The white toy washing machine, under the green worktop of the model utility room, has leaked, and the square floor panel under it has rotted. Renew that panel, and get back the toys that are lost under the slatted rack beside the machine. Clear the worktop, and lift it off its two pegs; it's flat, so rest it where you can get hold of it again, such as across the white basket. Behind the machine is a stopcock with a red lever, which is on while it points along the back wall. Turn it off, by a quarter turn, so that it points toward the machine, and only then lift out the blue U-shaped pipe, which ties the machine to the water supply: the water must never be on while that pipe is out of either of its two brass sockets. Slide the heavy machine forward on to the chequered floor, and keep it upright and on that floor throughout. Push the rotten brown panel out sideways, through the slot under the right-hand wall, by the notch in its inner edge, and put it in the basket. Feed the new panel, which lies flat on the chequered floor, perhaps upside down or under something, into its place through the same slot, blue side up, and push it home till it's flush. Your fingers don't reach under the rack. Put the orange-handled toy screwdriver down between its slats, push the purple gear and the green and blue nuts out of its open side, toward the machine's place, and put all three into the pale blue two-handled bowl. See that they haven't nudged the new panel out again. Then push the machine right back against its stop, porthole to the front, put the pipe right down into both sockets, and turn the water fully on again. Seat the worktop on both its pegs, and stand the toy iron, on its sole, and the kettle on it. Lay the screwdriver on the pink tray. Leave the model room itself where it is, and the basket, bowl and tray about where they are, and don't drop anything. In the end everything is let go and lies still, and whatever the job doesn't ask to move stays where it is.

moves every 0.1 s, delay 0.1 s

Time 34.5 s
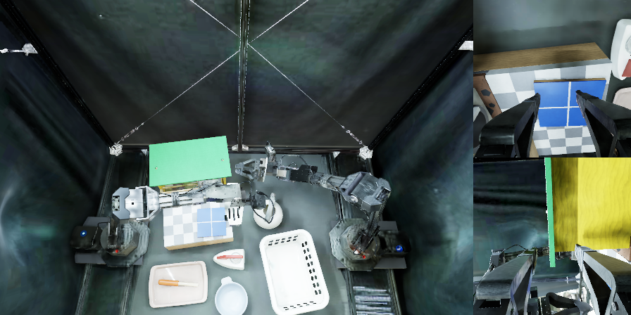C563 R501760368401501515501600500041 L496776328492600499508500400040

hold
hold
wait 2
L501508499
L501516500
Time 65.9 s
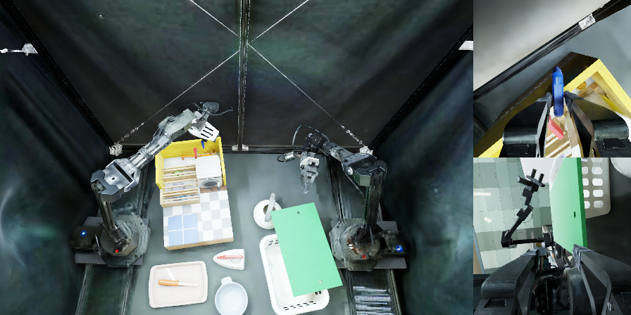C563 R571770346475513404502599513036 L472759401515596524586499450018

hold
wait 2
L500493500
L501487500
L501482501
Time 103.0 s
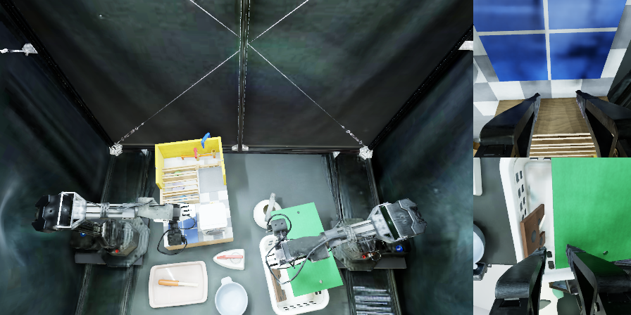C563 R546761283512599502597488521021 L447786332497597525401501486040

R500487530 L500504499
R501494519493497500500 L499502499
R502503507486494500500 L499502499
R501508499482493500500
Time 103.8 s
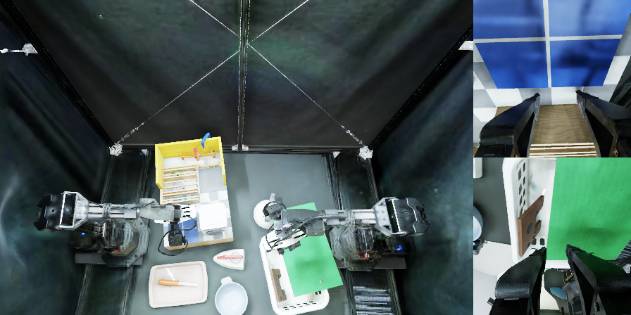C563 R546760289511596476594498535021 L447788332497597525401501486040

R498503496479497506505 L502500487
R495502497480497508500 L502500482
R494501498480498509500 L502500481
R493499500481500511500 L503499482
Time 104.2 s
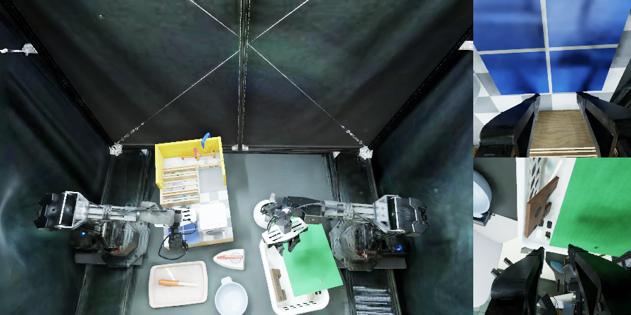C563 R545761288505589454590516540025 L447788328497597525401501485040

R491497502482501513500 L503499481
R490496504483502514500 L502499487
R489494505483503515500 L503498493
R487493507484504516505 L502498499
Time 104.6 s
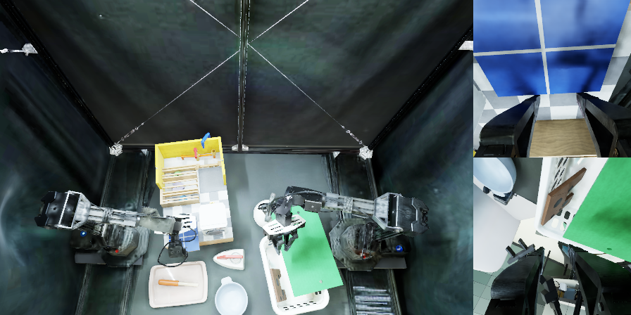C563 R541759289492577437586538535025 L447789322497597525401500486040

R486492510486505517505 L502498500
R486491512487506517500 L502498500
R486490514488508518500 L503498500
R485490517489509518500 L503485499501498498500
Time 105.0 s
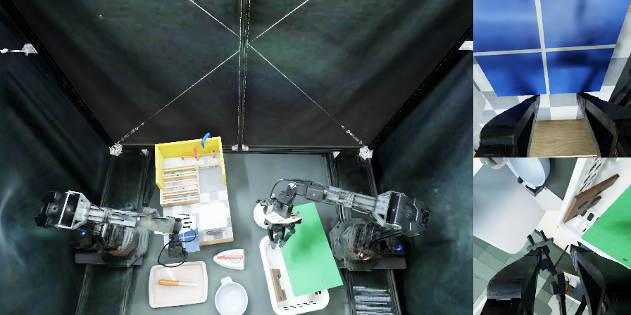C563 R536756292474563427576560524030 L447789322496597525401500486040

R485489520490510518500 L503472498502496497500
R486489523492511519500 L504470492505491493500
R486489525493512519500 L506475486508487489500
R488489528494513519505 L507482482510486488500
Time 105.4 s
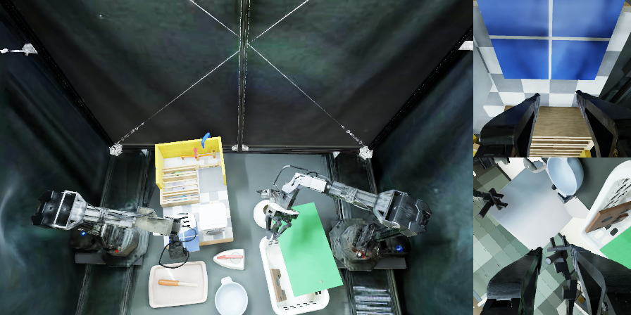C563 R531752299453548425562578511030 L448782320498596528403505476040

R488489530495513518505 L508486481510487488500
R490489534497515518500 L509487482511487488500
R491490534497515517500 L508489482511486488500
R493491537498516516500 L508490482511486488500
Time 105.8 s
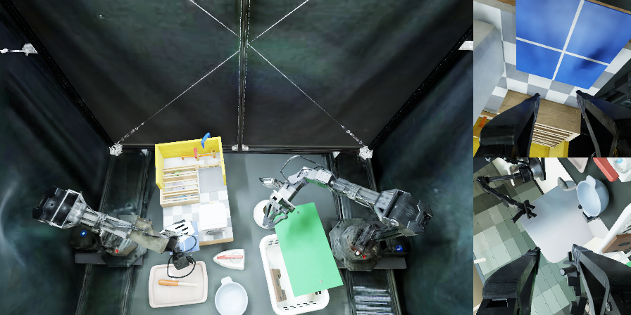C563 R527749309434533432544590501034 L450777313505592540411522459040

R494491538499517516500 L508490482510486489500
R497492541501518516500 L508491483510486489500
R498493542501518515500 L507493483510485489500
R501493544502519514500 L506494484511485488500
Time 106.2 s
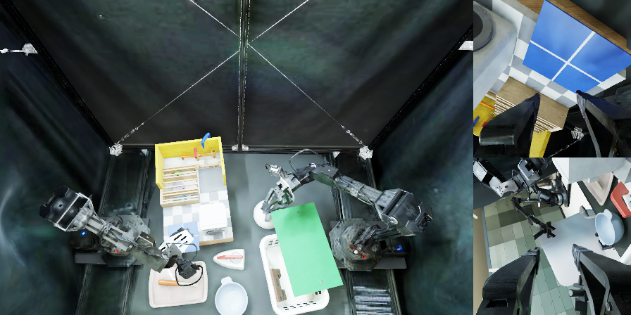C563 R525745322418520447525597496034 L451775307507586551425538446040

R503494544502520513500 L507494483511486488500
R506496545503520512505 L506495484511486488500
R508496546504520511505 L506496484510485488500
R509497544503519510500 L505498485510485488500
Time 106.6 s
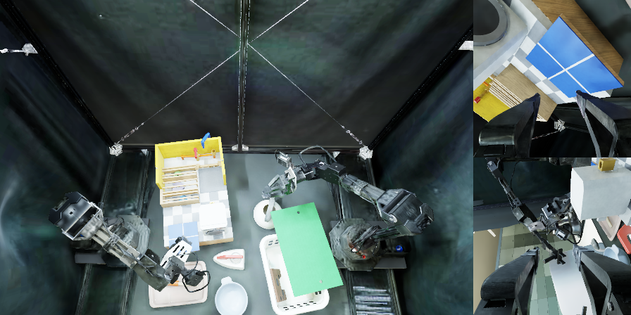C563 R525743334407509464511599497036 L453775301507578562440553439040

R509498541503518509500 L506499485510485488500
R506500527501512506500 L505500485511485488500
R504502514500507503500 L504500485511485488500
R502505506498503501500 L504500485511485488500
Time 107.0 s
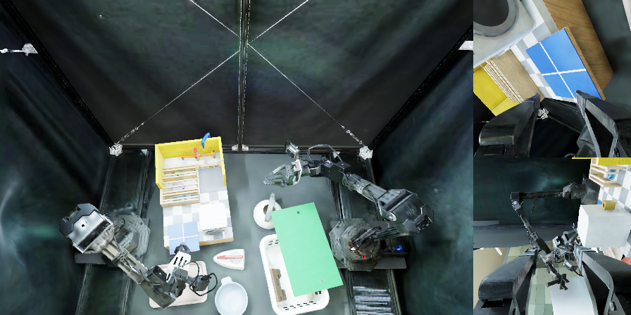C563 R527741347401500483500600502039 L454776295502569573464569437040

R502505504 L504500485510485488500
R502505503 L504499485510485488500
R502505503 L504500484510485487500
R501504503 L503503486510484487500
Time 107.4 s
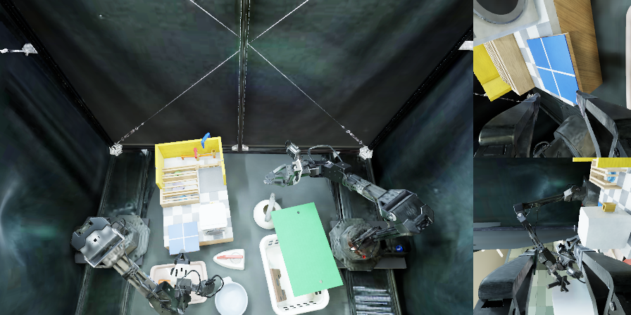C563 R527741348401500484499600502039 L455777289496559581486580441040

R501503503 L503505489510484487500
R501503502 L501507497507490492500
L501506503504495496500
L501505506501498497500
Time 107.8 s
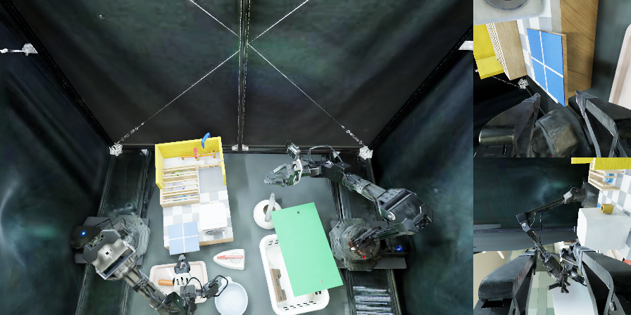C563 R528742349401499485499600501039 L455781286489551585504586449040

L500504508
L500504509
L498504510502499498500
L499504509502498498500
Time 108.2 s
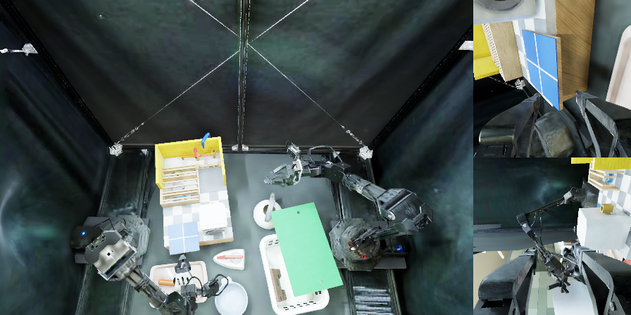C563 R528742349401499485499600501039 L455783287489552585506585448040

L499503509
L499501508
L499498507
L499497506
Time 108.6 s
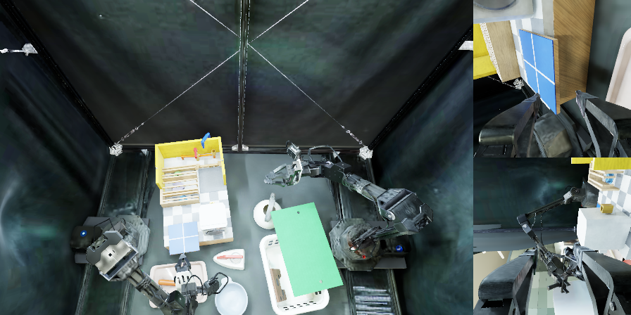C563 R528742349401499485499600501039 L455785288488552585507586449040

L500497506
L500497506
L500497506
L500497504
L500497502
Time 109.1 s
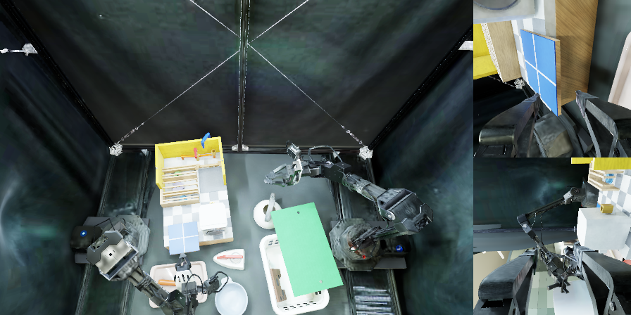C563 R528742349401499485499600501039 L455785289488551585507586450040

L500497501
L500497501
L500498500
hold
hold
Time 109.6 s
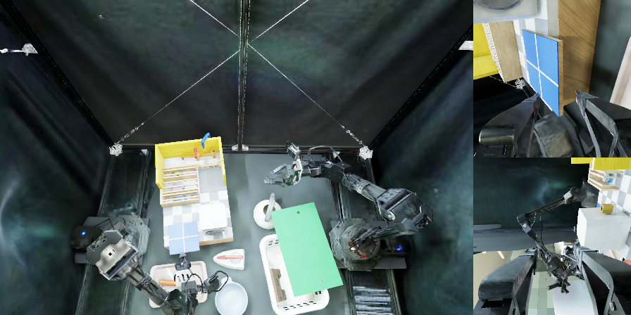C563 R528742349401499485499600501039 L455785289488550586508586450040

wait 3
L499504506
L498508511
L499510515
L498510516
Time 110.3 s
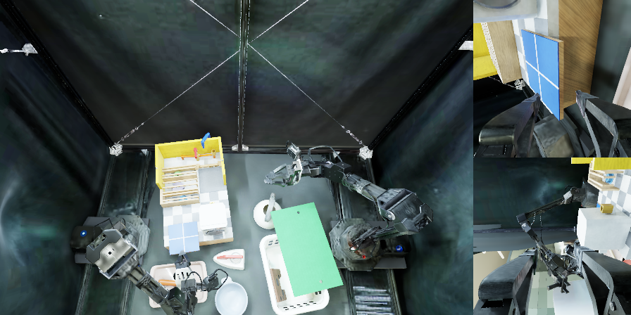C563 R528742349401499485499600501039 L454786292488550586508586450040

L498510516
L498509516
L499507510
L500504505
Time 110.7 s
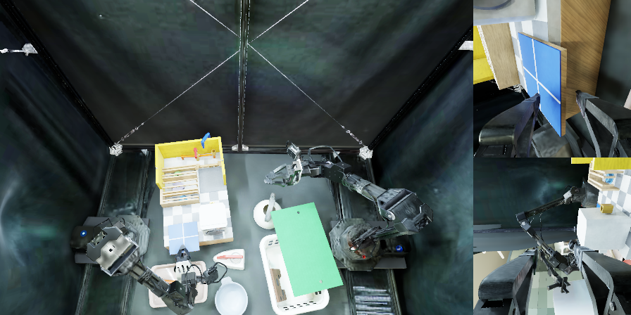C563 R528742349401499485499600501039 L454789297488551585508586450040

hold
hold
hold
hold
L499495501500500500482
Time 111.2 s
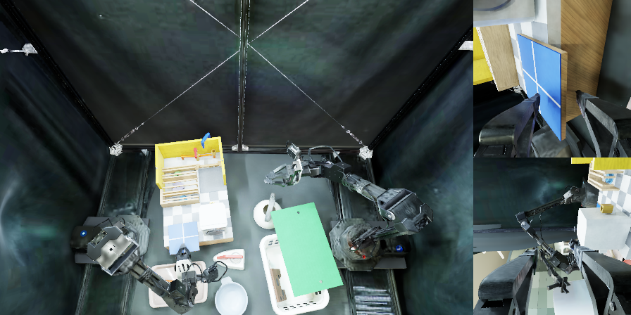C563 R528742349401499485499600501039 L454790298488551585508586450040

L499488504500500500482
L500482504500500500486
L500480504500501501495
L500480505501500501494
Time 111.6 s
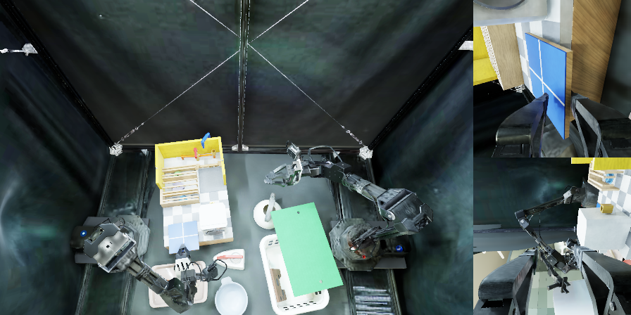C563 R528742349401499485499600501039 L453786299489551585509586450020

L500480505
L499480506500500501495
L500480506
L500487504
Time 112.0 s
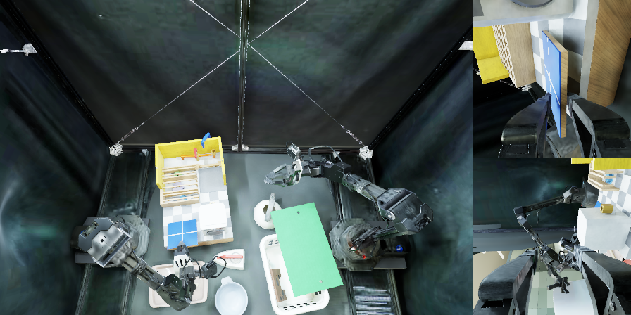C563 R528742349401499485499600501039 L453779301488550586508586450014

L500494502
L501498500
hold
L501499500500501500487
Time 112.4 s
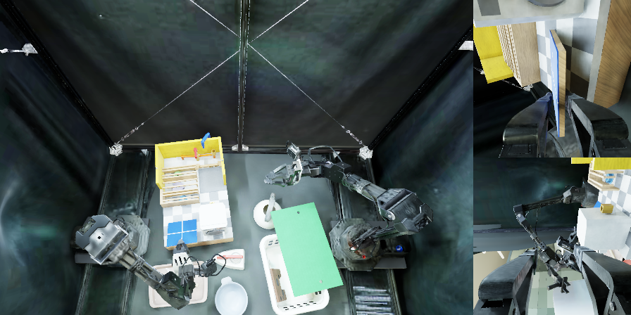C563 R528742349401499485499600501039 L453777301488551585509586450013

L501499500500501500487
L500499500500500500493
L500499500500500500493
L501500500500500500493
L501490500
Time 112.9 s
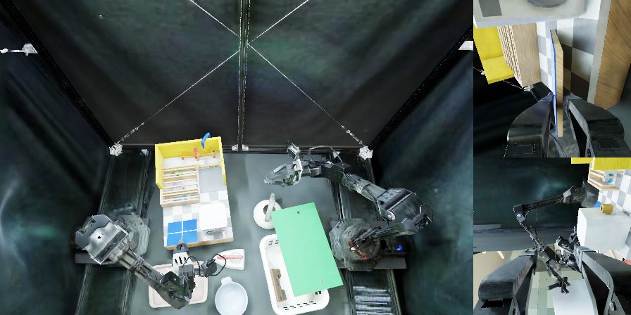C563 R528742349401499485499600501039 L453777302488551585508586450008

L500480500
L501472500
L502470499
L502480499
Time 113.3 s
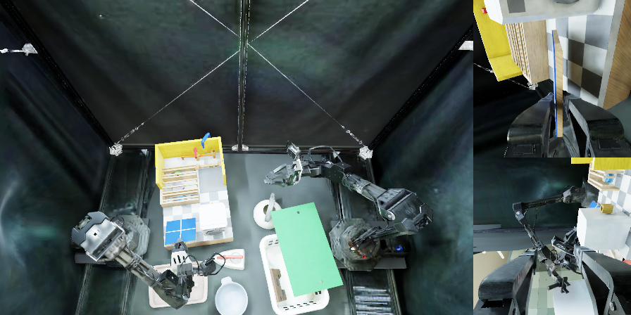C563 R528742349401499485499600501039 L452770302488550586507587450008

L502491498
L502497498
L502498498
L503499498
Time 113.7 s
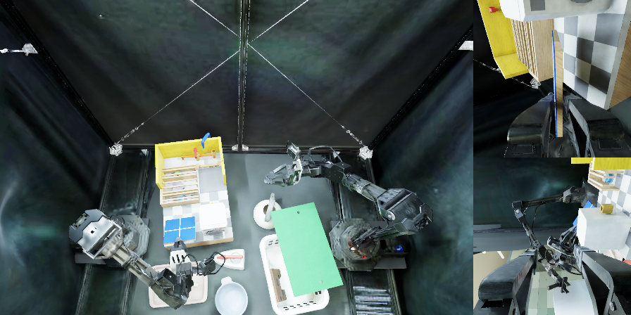C563 R528742349401499485499600501039 L452767302488550586507587451008

L503499498
hold
hold
hold
